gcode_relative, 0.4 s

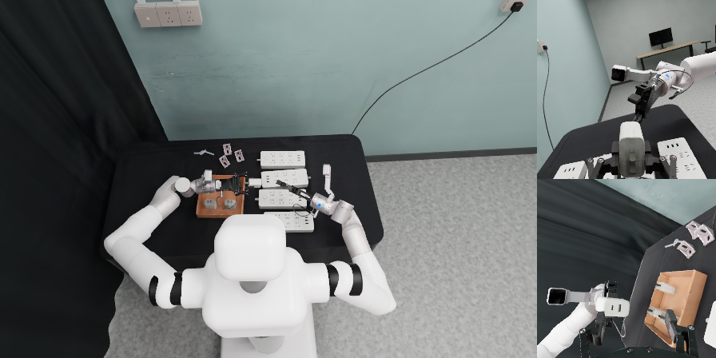R 428 -110 212, 55 83 -2, 36 -26 -90, 70. L 433 16 224, -1 -100 4, -97 0 -23, 27. Camera -197 -34 1317, 51 -2 -86, -5 -100 -1

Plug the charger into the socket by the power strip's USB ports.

T1 G91 G1 X-14.5 Y13.2 Z8.6 A6.7 B3.7 C2.9 S70.0
T2 G91 G1 X-8.7 Y-8.4 Z8.8 A-6.3 B-0.2 C-0.4 S0.0
